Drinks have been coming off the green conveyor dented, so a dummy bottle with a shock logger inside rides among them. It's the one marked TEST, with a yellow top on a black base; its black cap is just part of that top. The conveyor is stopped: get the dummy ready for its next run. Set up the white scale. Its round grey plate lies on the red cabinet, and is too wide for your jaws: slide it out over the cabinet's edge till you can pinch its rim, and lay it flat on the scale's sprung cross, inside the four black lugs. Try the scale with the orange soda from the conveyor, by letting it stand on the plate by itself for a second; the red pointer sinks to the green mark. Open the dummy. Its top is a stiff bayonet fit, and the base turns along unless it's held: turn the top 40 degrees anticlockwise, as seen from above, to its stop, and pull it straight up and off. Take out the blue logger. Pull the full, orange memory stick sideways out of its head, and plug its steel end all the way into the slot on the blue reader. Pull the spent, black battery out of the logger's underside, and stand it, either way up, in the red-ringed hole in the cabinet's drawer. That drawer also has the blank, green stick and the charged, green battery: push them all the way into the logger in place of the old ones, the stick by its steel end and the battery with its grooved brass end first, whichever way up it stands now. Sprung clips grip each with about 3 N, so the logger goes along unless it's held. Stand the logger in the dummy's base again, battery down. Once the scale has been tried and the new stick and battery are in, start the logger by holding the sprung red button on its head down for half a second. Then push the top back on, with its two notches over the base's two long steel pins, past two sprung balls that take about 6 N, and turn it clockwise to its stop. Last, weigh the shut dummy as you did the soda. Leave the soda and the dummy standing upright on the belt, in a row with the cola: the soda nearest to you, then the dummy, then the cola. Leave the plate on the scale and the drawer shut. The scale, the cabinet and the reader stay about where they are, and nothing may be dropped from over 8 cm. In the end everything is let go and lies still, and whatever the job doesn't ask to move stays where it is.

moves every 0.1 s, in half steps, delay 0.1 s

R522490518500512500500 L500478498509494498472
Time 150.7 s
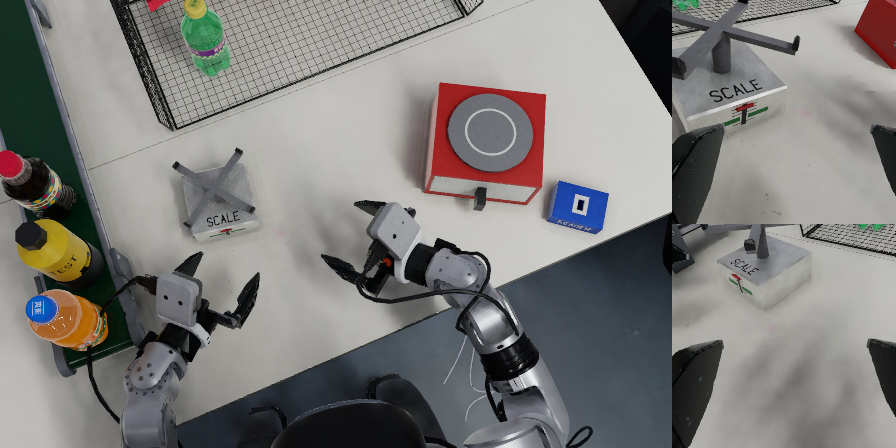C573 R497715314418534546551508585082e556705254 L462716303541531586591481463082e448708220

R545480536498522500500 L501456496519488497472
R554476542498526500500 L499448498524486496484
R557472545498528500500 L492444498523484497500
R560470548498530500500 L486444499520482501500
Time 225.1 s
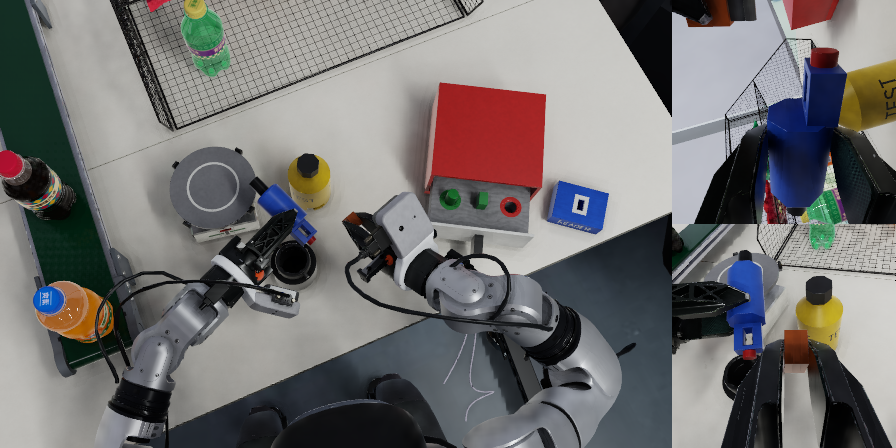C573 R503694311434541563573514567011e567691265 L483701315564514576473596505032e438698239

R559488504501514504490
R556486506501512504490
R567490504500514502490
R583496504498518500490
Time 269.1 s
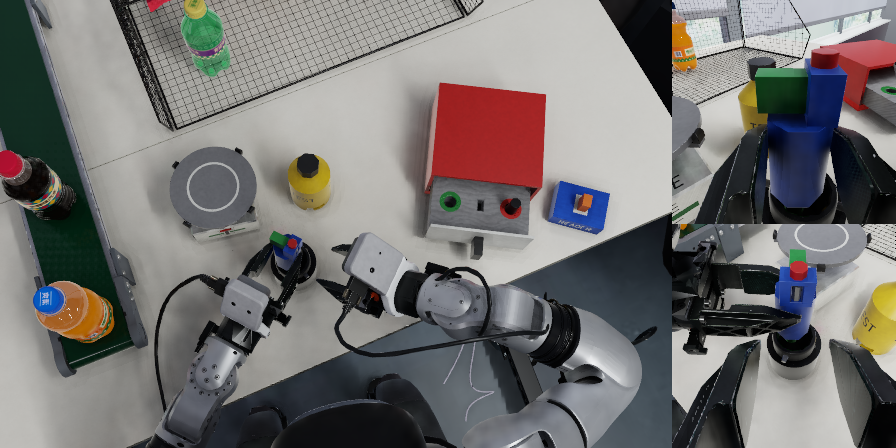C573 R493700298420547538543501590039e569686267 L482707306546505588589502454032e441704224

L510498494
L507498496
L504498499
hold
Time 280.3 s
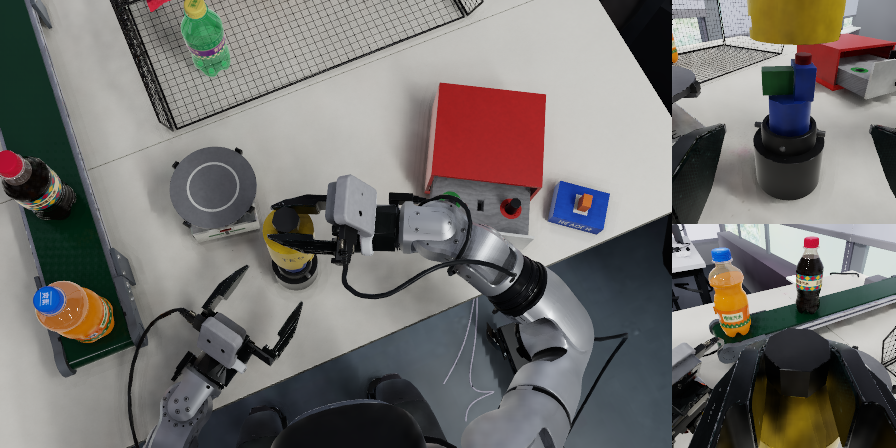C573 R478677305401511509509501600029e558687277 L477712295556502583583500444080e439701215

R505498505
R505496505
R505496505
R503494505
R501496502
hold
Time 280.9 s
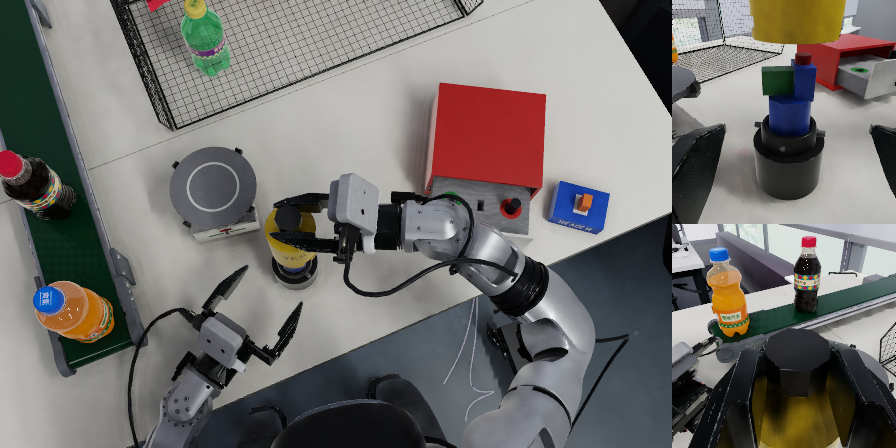C573 R479677306401511509510501600029e559687277 L477712295556502583583500444080e439701215

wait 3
R497506497500494500490
R495512497500490500490
R493518496502486500490
R491520496502486500490
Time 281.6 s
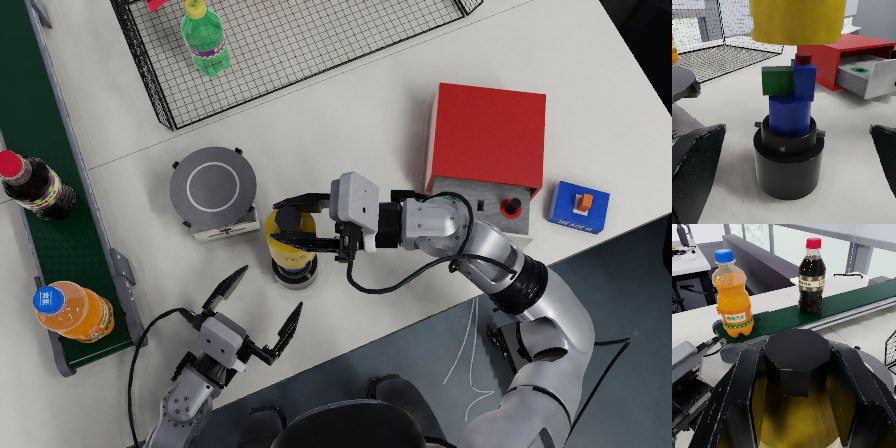C573 R479678305401510506506502600029e558687277 L477712295556502583583500444080e439701215

R492524498502490500490 L507528512493500504500
R496530499 L512554526483502510500
R498528500 L514564526481502512500
R499532498 L517562525481500512500
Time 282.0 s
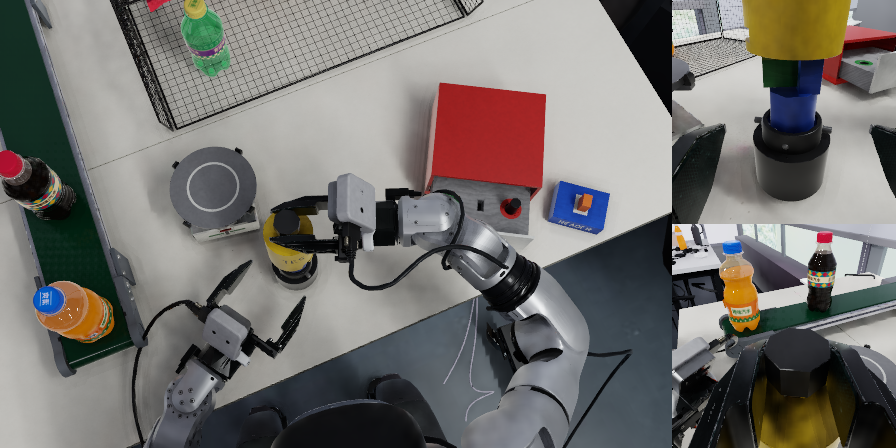C573 R478682305400509501501502600029e557689276 L478716298556506583583500444080e440702218

R497530497 L517554523485500511500
R497532495 L517548523487500509500
R497524495 L512540517490500508500
R497522495 L513526515493500504500
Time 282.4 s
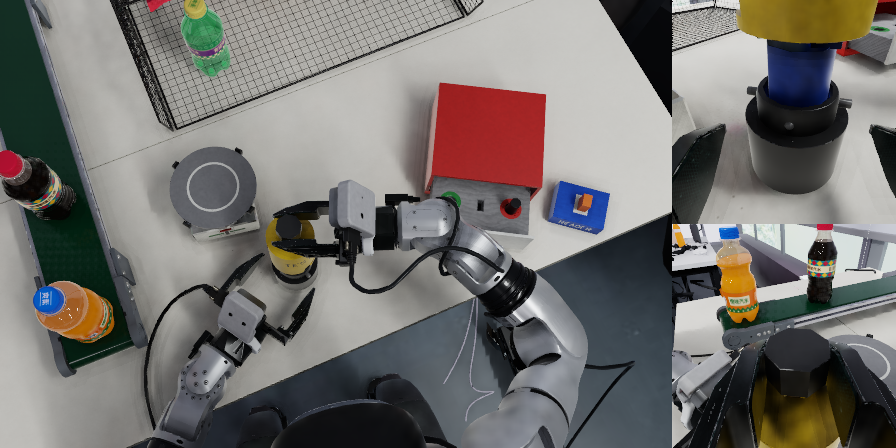C573 R478686305400509501501502600029e557691275 L481724302556515582583500444080e442704223

R497520497 L513516515
R497520497 L513510515
R497520495 L513508515
R497518495 L511508515
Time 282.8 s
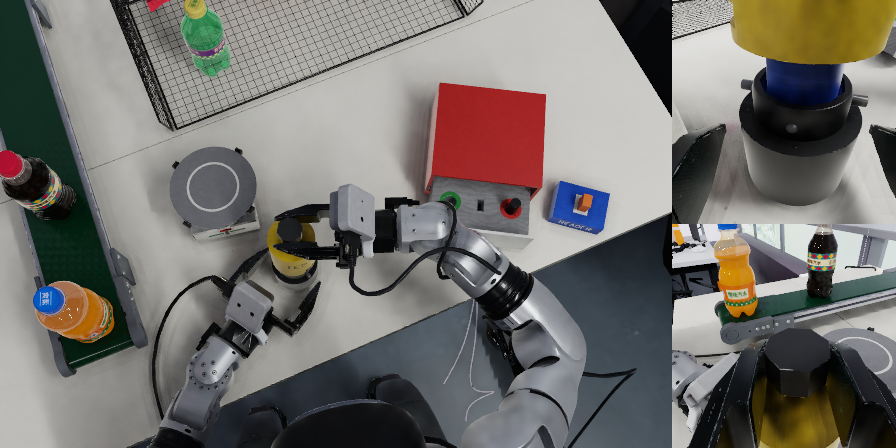C573 R479689305400509501501501600029e557692274 L483726305555518581583499444080e444705226

R497518495 L513508514
R497516495 L511508513
R498512493 L508504508500502502460
R498508493 L505504503500502502460
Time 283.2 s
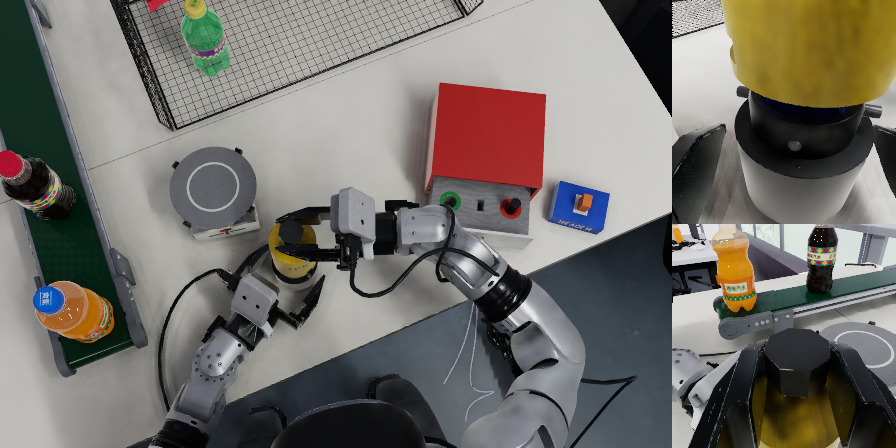C573 R479692305400509501502501600029e557693273 L484727307555518581583499444074e445706228

R496504493 L506502501500502502460
R495504495 L504502501500500502460
R495504495 L504502501500500502460
R495504495 L504502501500500502460
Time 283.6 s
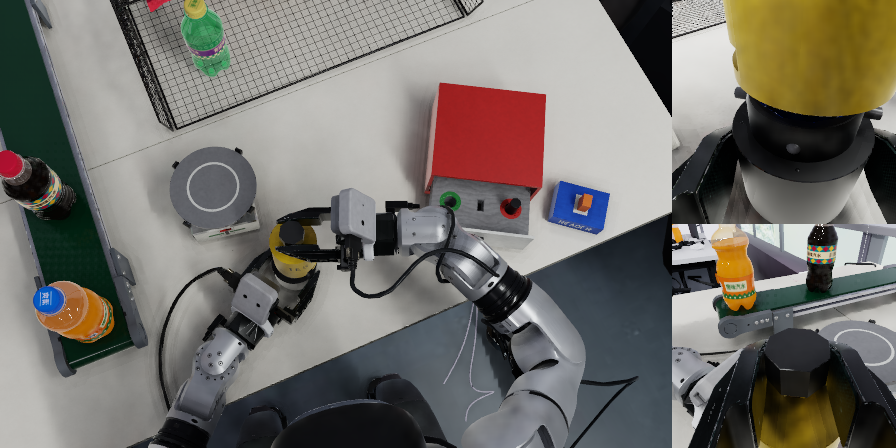C573 R479692305400509501502501600029e557693273 L484727307555518581583499444062e445706228

R497502495 L504502501
R497500497
hold
hold
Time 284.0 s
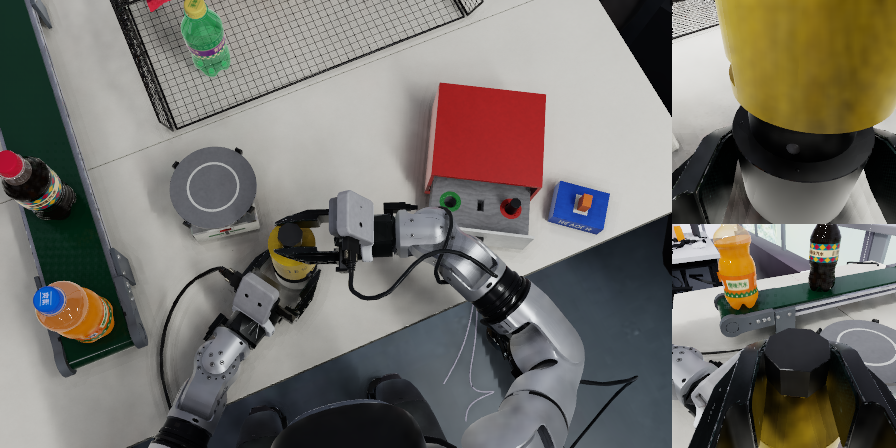C573 R478693305400510501501501600029e557693273 L485727308555518581583500444062e445706229

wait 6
R501504502500498500490
R501506504
R501512504
R501516502
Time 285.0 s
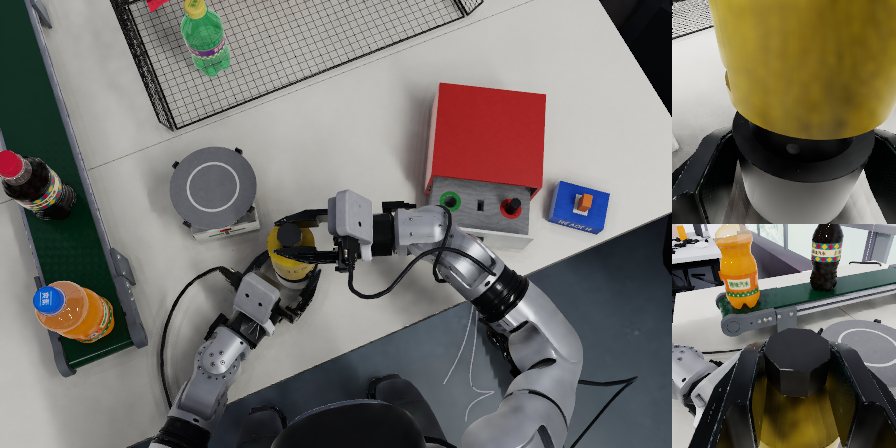C573 R478693305400510500500501600029e557693273 L485727308555518582583500444062e445706229

R501522502
R502528500
R502530500
R502530500
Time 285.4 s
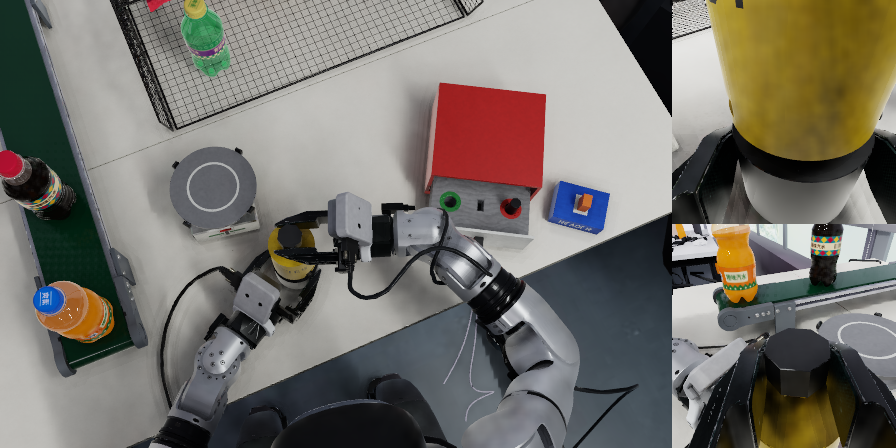C573 R478696305400510500500500600029e556694272 L485727308555518582583500444062e445706229

R502528500
R502526500
R502524500497508495490
R502520500497512495490
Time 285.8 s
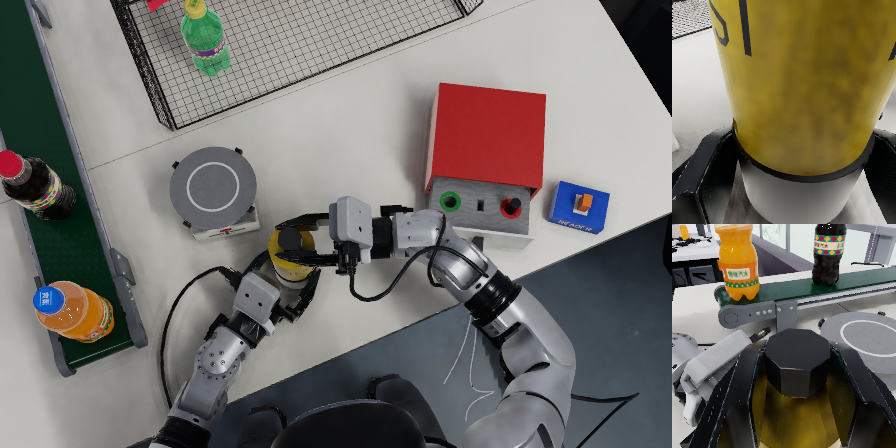C573 R478698305400507499499499600029e555696271 L485727308555518582583500444062e445706229

R503512503495526495490
R503506505495538495490
R505506505495546495490
R507506506497548497490
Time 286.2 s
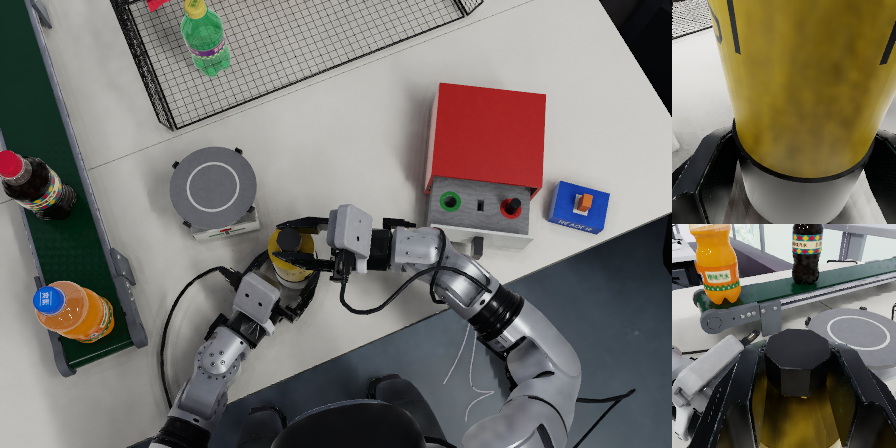C573 R478698306401508515515500599029e557697268 L485727308555518582583500444062e445706229

R505506505499546498490
R505506505499546498490
R505504503499546496490
R504504501499546498490
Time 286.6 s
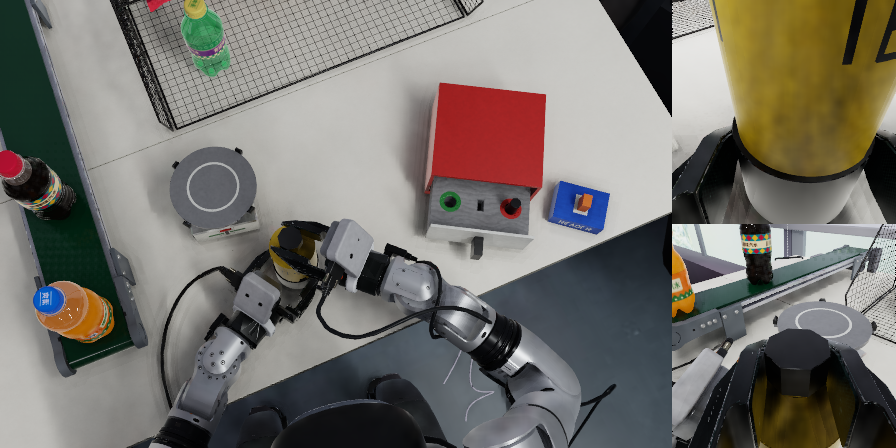C573 R479698307410509542542501591029e557701262 L485727308555518582583500444062e445706229

R504504499500546498490
R504502499500546498490
R504502499501546496490
R504502499501546496490
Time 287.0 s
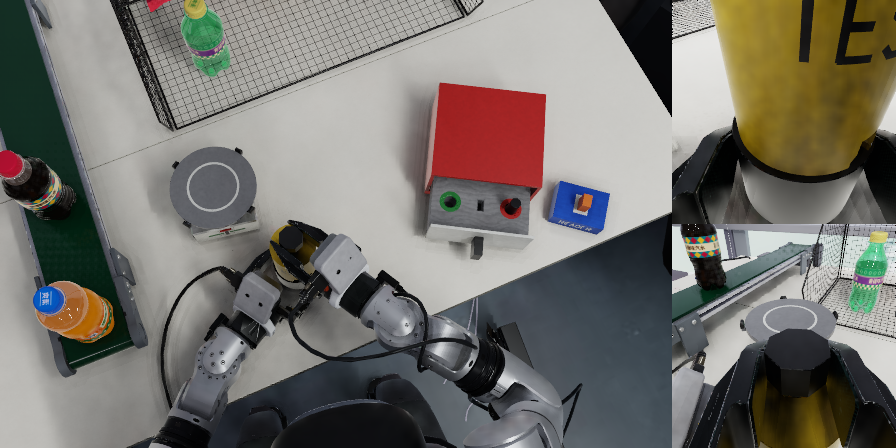C573 R480698308426510566567501575029e552705258 L485727308555518582583500444062e445706229

R503502497500528498490
R503504495500514498490
R501504494
R499504494
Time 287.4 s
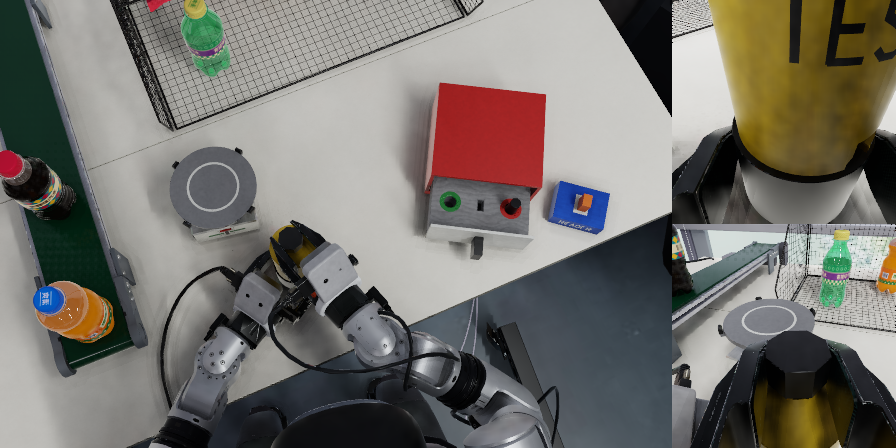C573 R480698309437511577577500564028e547707256 L485727308556518581582500443062e445706229

R499504496
R501504496
R499504496
R499504496
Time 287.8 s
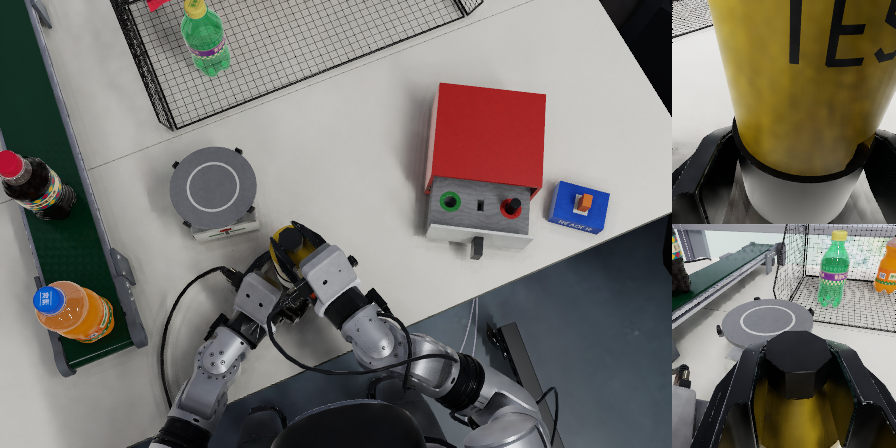C573 R480698309438510578578499563028e547708256 L485727307556518581582500443062e445706229

R499504496
R499504496
R499502498
R499504498
R497504497500492500490
R497502497500486500490
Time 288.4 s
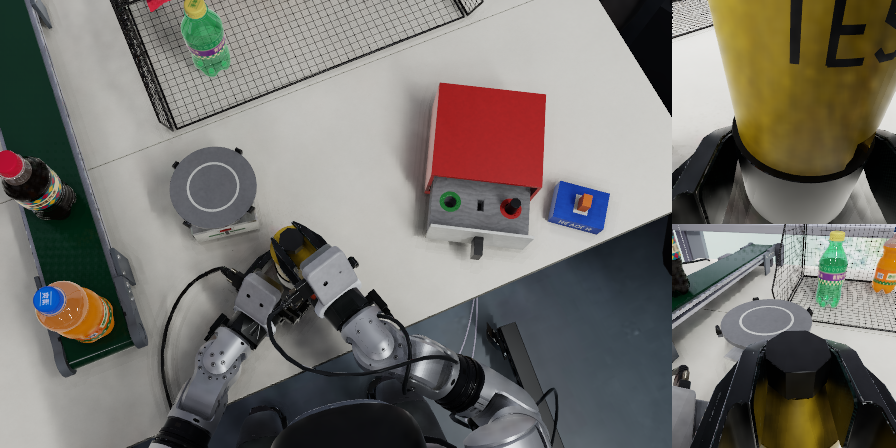C573 R480698309438510578578499562028e547708256 L485727307556518581582500443062e445706229

R499502498500488500490
R498502500498492500490
L498500501500500500520
L498500501500500500520
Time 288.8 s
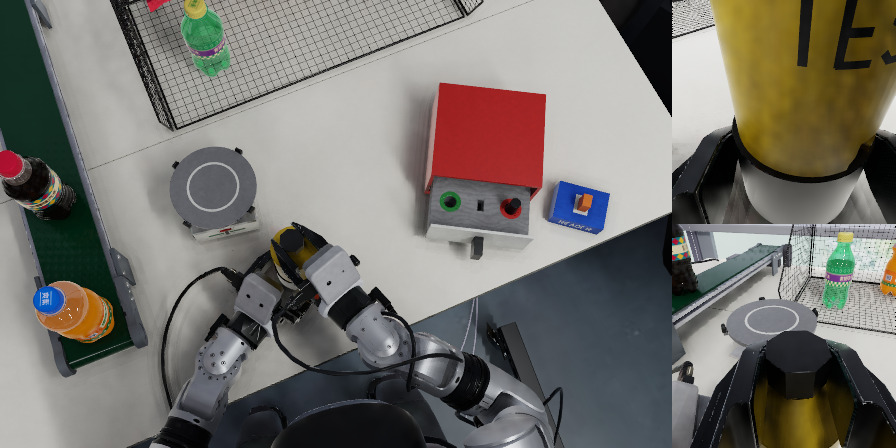C573 R480698308435509575576499565028e549707256 L485727307555518581583500444063e445706229

L498500500500500500517
L504486501505504497500
L504486501
L503490503
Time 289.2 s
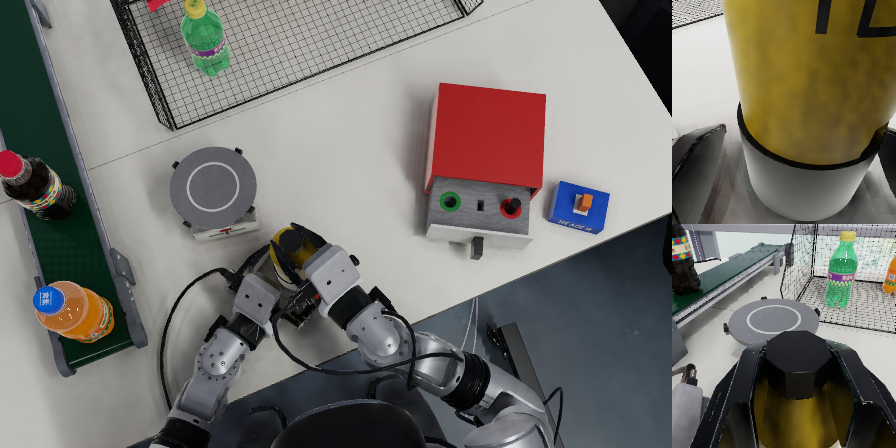C573 R480698308434510575575500566028e549707256 L484729307555520581583500444080e445706228

L501492502
L500494502
hold
R501470502
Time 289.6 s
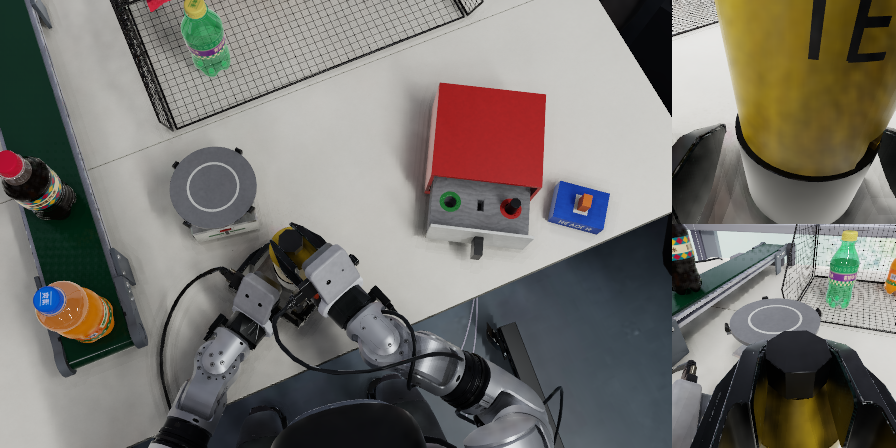C573 R480698308434510574575500567028e548707257 L485728308555519581583500444080e445706229

R501440502
R504444501
R501424506505498505490 L488486483
R499424514502492500490 L476472463
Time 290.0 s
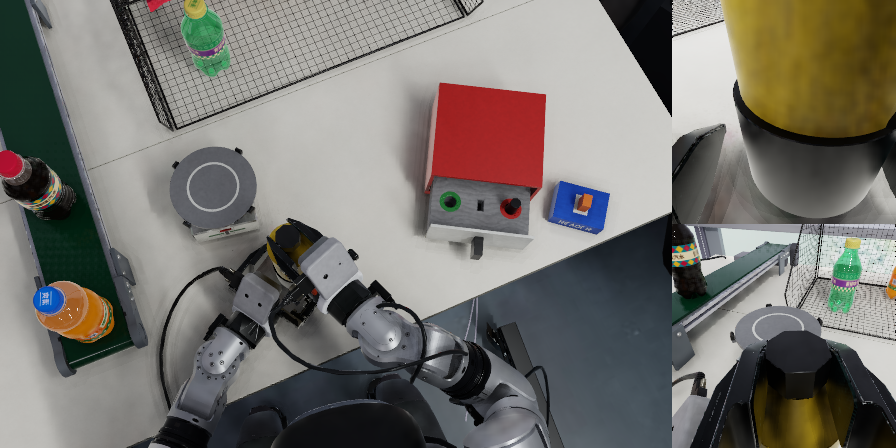C573 R479692308432513573573498568028e546705262 L484727307555519581583500444080e444706228

R489410526500478498490 L471464452
R485418535497468495490 L471458452
R492450531495478495490 L480468470
R494452533493478496490 L493480488
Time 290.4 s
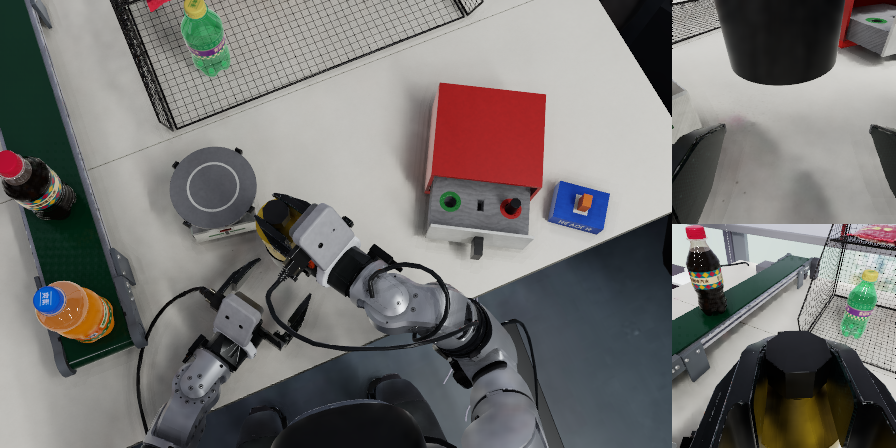C573 R476679312423516562562496578028e541698274 L479722299556519581582500443080e439702221

R487440536495470495490 L498494500
R489444534499478498490 L496504499
R480454538498484501490 L496506499
R464452538497482505490 L496506499
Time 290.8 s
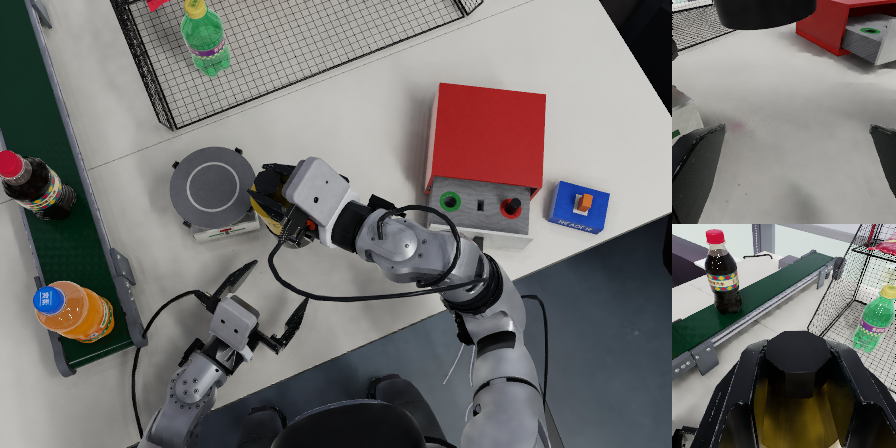C573 R474673316415523548548495588028e541688283 L479720299556518581582500443080e438701219

R448452553504492509490 L496506499
R438470559505504514490 L498504500
R443482546505506514490
R440482543508510516490
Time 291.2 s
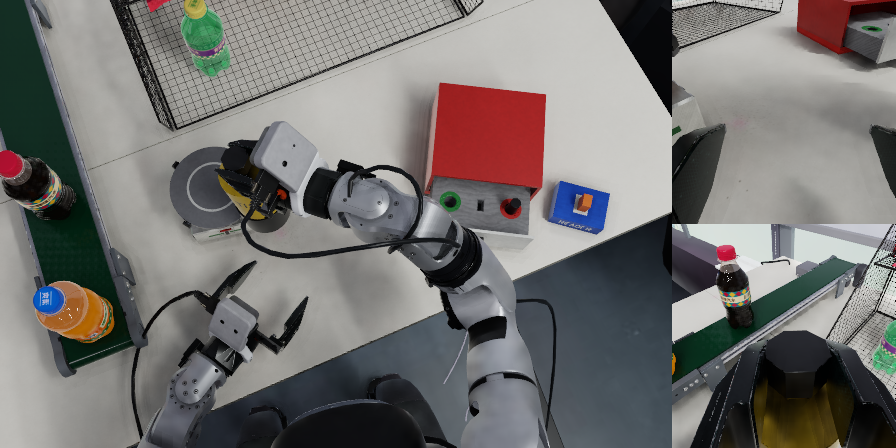C573 R464671322411523541542500591028e536682286 L479721298556518581582500443080e438701219

R439480547512516519490
R427482546513518522490
R454476536512516517490
R485482527512512511490
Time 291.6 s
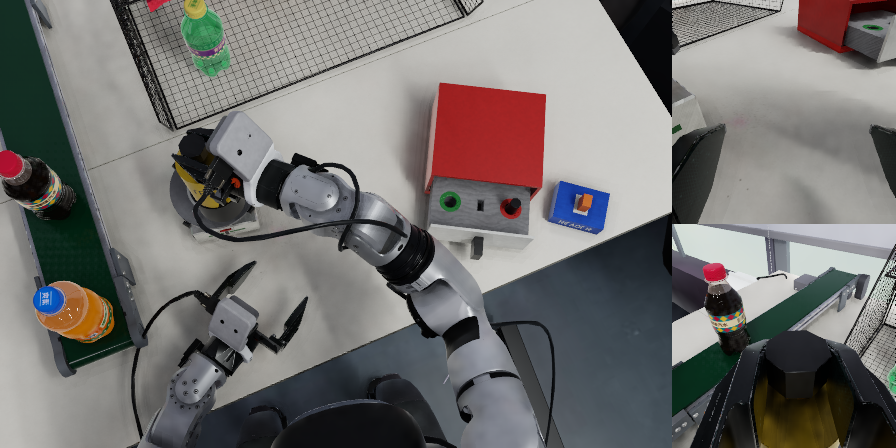C573 R452673327412516545546503589028e528683285 L479721298556519581582500443080e438701219

R502488515511506507490
R501490506511502507490
R501490506511502507490
R499486506511502507490
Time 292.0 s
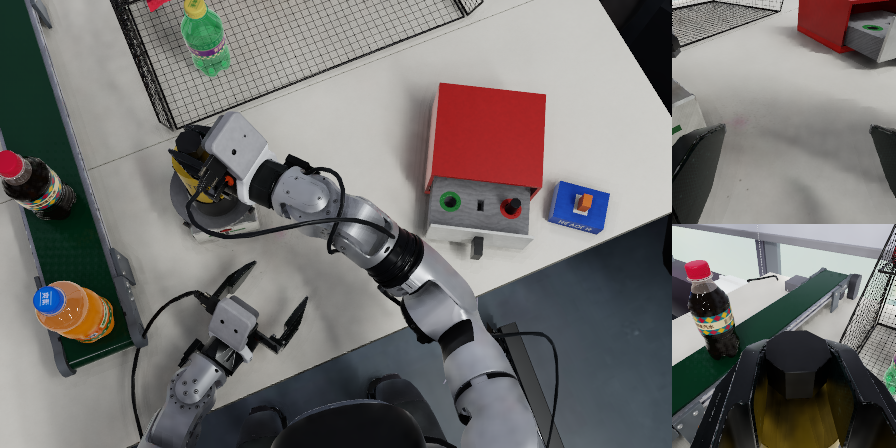C573 R452676329414515548549502587028e526684284 L479721298556519581582500443080e438701219

R499488506509502506490
R499492506507504506490
R499496504507502506490
R499500504507502506490
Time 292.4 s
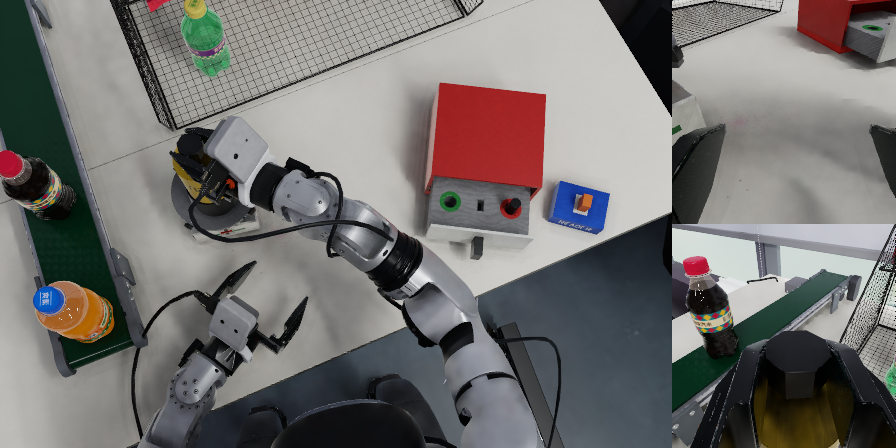C573 R452678329413513548549502587028e527686283 L479721298556518581582500443080e438701219

R501502506507502504490
R501496506505502503522
R501492506506504501522
R501490504504504501519
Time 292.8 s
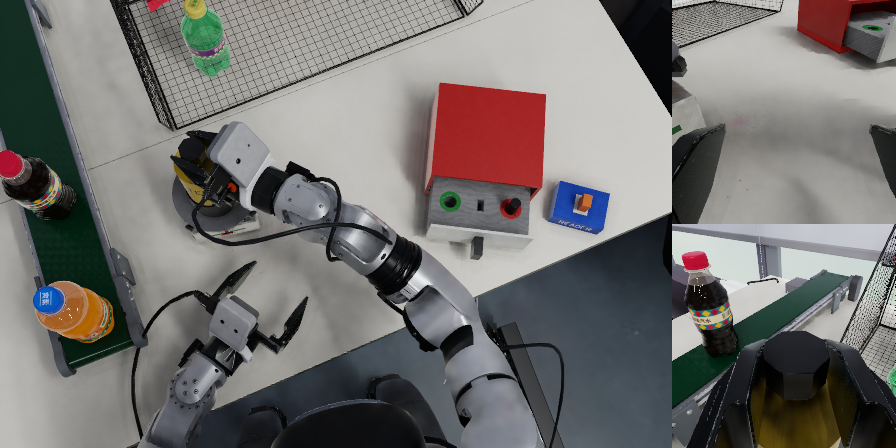C573 R451680329413512548549502587038e527687283 L479721298556519581582500443080e438701219

R501488504
R501486504
R501486504
R501486504
R500486502 L491478510504484501473
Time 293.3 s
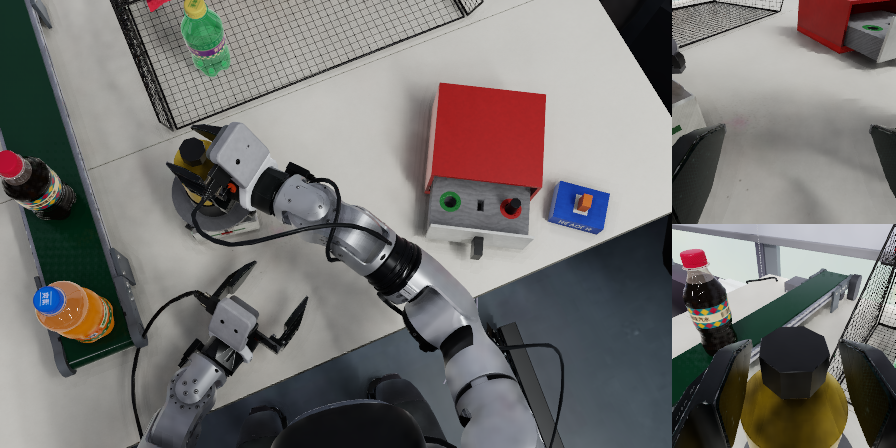C573 R451681329413512549549501587049e527687282 L479721298556519581582500443080e438701219

R500490502 L482456522506470501473
R500494500 L478438530510460502485
L478436532510458502500
R526494486 L478438530510458502500
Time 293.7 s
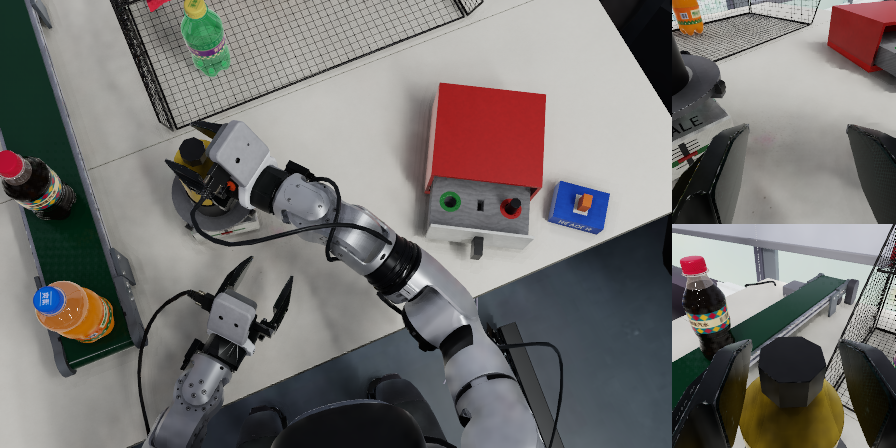C573 R451679330414510549550501587049e527687282 L476714302540516590591503459054e439702219

R550490471 L479440528507462504500
R551492469 L485456521505472503500
R553498468498502500500 L483458520504474501500
R563506470496510499500 L480456522504470499500
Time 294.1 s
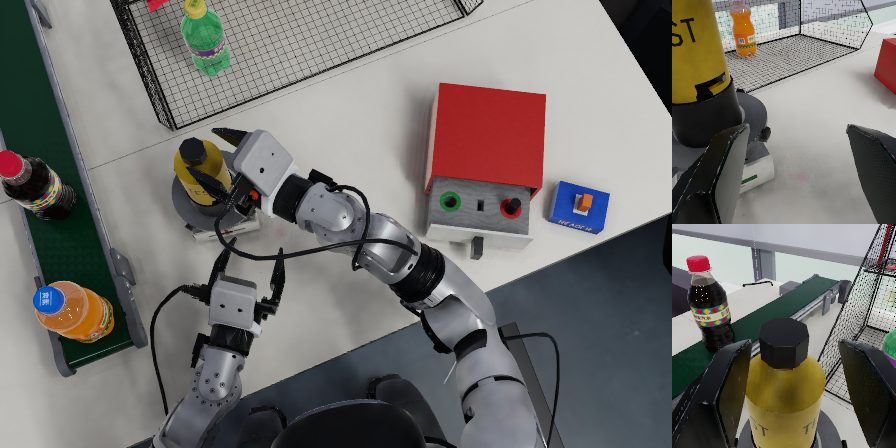C573 R459677326414510551551499586049e533690281 L472704307520512597598506480054e441704223

R564510474496512499500 L483456520504472499500
R564510474497514497500 L481458520500472498500
R571516478495518497500 L476456521499472498500
R571522480495520497500 L478454521500474498500
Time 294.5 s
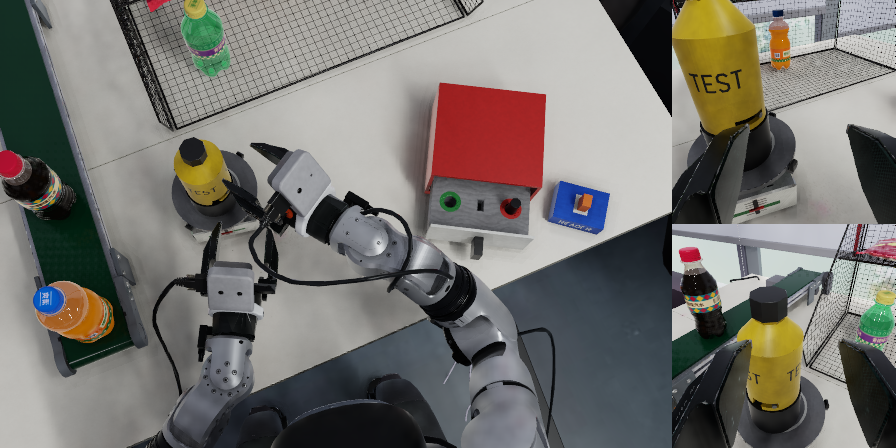C573 R470679323419511558558500581049e540694278 L468695311502509600600506497054e444705230

R571520478495520497500 L476456523499474498500
R573522481495520495500 L473454524497472497500
R568522482495518495500 L476456523495474495500
R545516486495510497500 L482476514495482497500
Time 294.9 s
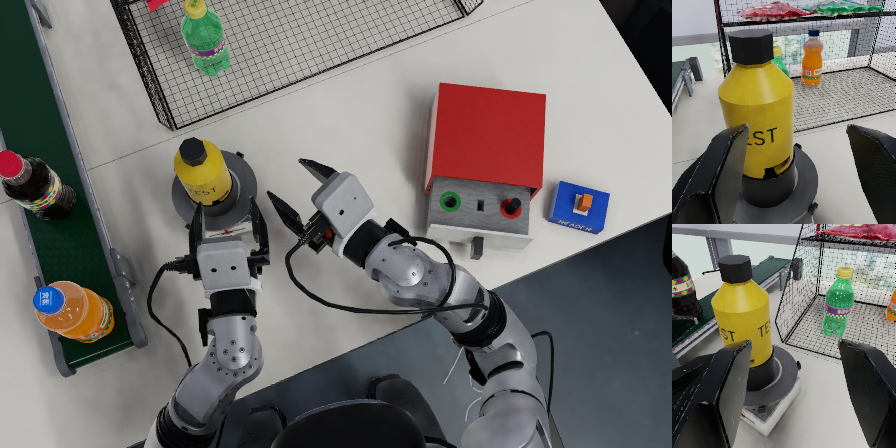C573 R483681320428514568569500573049e546699272 L464685315486508599599503514054e449705240

R536514488495508497500 L485486513494486499500
R533518490495508497500 L486484513496486499500
R536522488495510497500 L490478514499488498500
R529520491495508497500 L493484511499490498500
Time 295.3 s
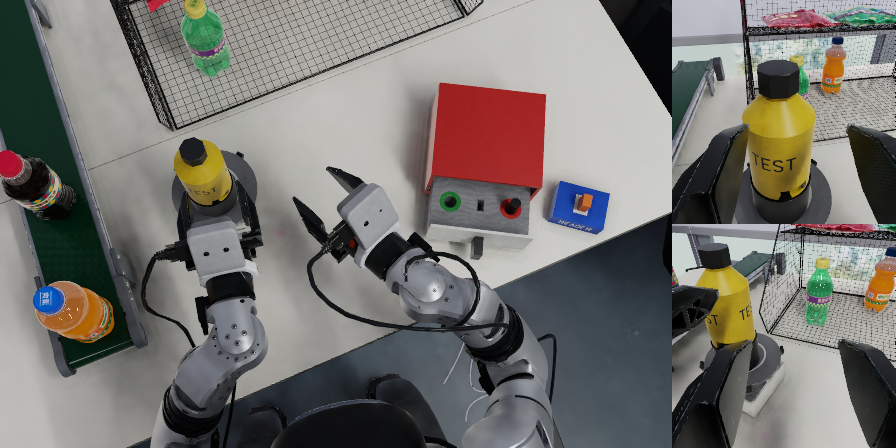C573 R490682318433515572573500568049e550700269 L461681318476509597597502524054e452704247

R525518492495506497500 L496488509498492500500
R520518493495504497500 L498488510498494500500
R518518492495504497500 L498488510498496500500
R518518492495504497500 L500490508499496498500
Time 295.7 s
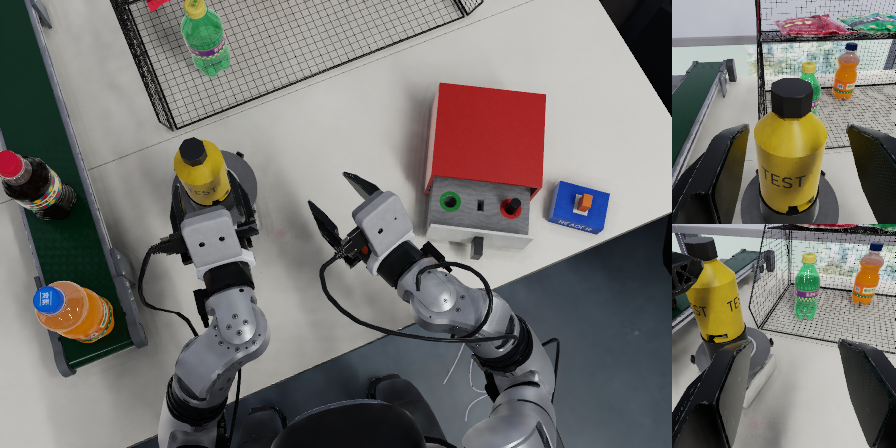C573 R494683317436515575576500565049e552701266 L459678319470510595595502530054e454702251

R518520492495504497500 L500490508499496498500
R514520493495502497500 L502492509
R507516496495500497500 L504494507
R503514497 L507498504
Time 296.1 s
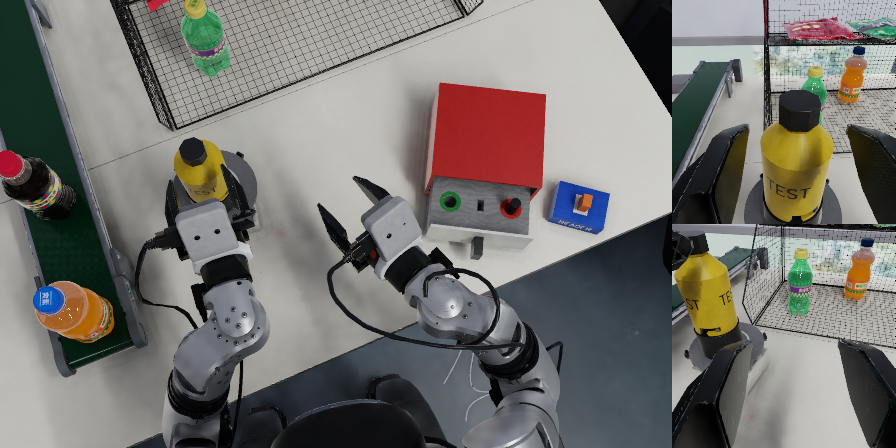C573 R497684316438515577578500563049e553702264 L458677320467510594594501533054e456701253

R501514496495500497500 L509498504
R501516496495500497500 L509498504
R501516496495498497500 L509498504
R499512498 L510498502
